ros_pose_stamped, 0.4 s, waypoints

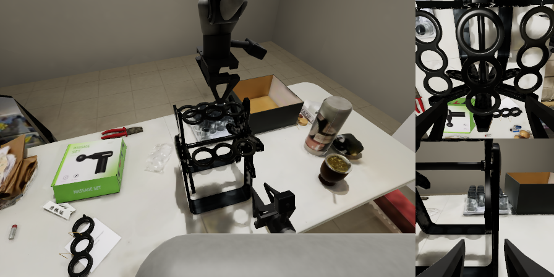R 365 -85 158, 96 29 -1, 29 -96 0, 40. L 494 43 401, 0 0 -100, -96 -27 0, 78. Base. Camera 61 60 679, 70 0 -72, 0 -100 0
right_pose: {position: {x: 0.3652, y: -0.0845, z: 0.1582}, orientation: {x: -0.702, y: -0.105, z: -0.696, w: 0.105}}
right_gripper: {position: 0.0397}
left_pose: {position: {x: 0.4942, y: 0.0431, z: 0.4010}, orientation: {x: 0.796, y: -0.605, z: -0.002, w: 0.001}}
left_gripper: {position: 0.0779}
base: {forward: 0.0000, left: 0.0000, turn_left: 0.000}

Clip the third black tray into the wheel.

right_pose: {position: {x: 0.3656, y: -0.0868, z: 0.1589}, orientation: {x: -0.702, y: -0.101, z: -0.698, w: 0.101}}
right_gripper: {position: 0.0405}
left_pose: {position: {x: 0.4957, y: 0.0451, z: 0.4026}, orientation: {x: 0.798, y: -0.603, z: -0.001, w: 0.002}}
left_gripper: {position: 0.0781}
base: {forward: -0.0001, left: 0.0000, turn_left: 0.000}
